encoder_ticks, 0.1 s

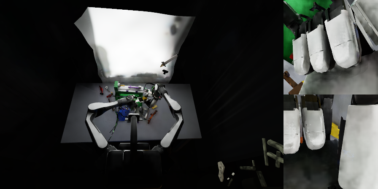R joints -21 -90 116 -155 88 -96, 513 -97 63, 67 26 -70, 73 -5 68, 20, tips 40 97 68, 43 50 73, 26 76 4, 40 74 -8, 53 73 -26. L joints 17 -93 77 14 68 -156, 506 22 81, 91 27 -31, -32 2 -95, 29, tips 36 -101 71, 36 -46 73, 20 -73 12, 33 -72 -2, 47 -71 -16. Camera -172 -18 1301, 51 -3 -86, -1 -100 2
1811,1029,3369,288,3044,960,20,40,97,68,43,50,73,26,76,4,40,74,-8,53,73,-26,2238,985,2925,2206,2820,274,29,36,-101,71,36,-46,73,20,-73,12,33,-72,-2,47,-71,-16

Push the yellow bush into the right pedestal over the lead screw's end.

1813,1034,3365,291,3050,960,0,40,97,68,43,50,73,26,76,4,40,74,-8,53,73,-26,2241,977,2953,2196,2812,294,35,36,-100,71,36,-47,72,20,-73,12,33,-72,-2,47,-71,-16
